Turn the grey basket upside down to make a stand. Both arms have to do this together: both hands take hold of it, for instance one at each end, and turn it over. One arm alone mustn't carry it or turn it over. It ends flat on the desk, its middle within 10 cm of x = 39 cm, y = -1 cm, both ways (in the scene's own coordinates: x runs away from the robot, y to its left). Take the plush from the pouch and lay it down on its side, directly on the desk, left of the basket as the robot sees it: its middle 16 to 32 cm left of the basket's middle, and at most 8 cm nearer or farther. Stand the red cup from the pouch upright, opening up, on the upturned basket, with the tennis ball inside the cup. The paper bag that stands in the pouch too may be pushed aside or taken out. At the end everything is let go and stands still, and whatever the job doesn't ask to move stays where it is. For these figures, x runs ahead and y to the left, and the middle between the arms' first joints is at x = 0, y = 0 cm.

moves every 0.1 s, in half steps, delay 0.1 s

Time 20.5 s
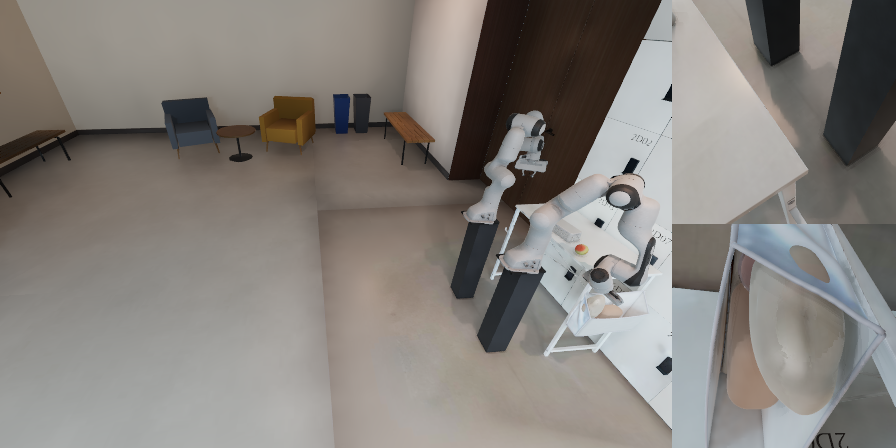C533 R856805545563571532469485594077e814657551 L859748782484590461411504546039e792637735

R539614538533500487500
R552638554539500486500
R560628558530498489500
R566610557518498493500
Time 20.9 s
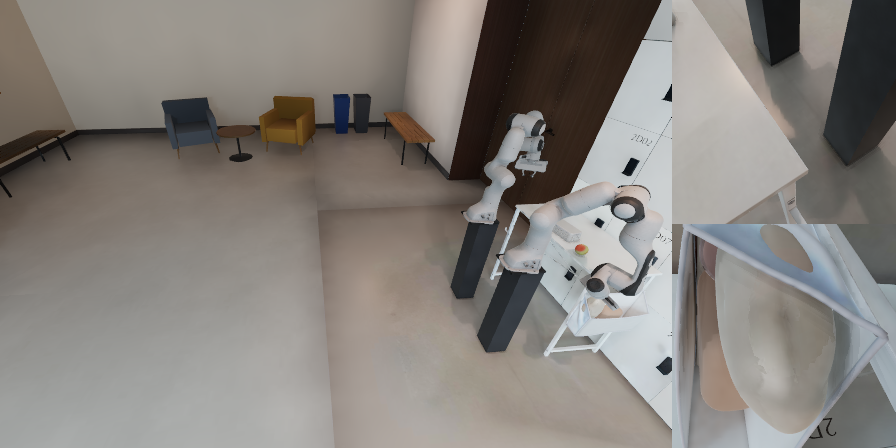C533 R861817550567562540469474592077e820668544 L859748782484590461411504546039e792637735

R558582542510498496500
R551558530
R535542515
R524534505
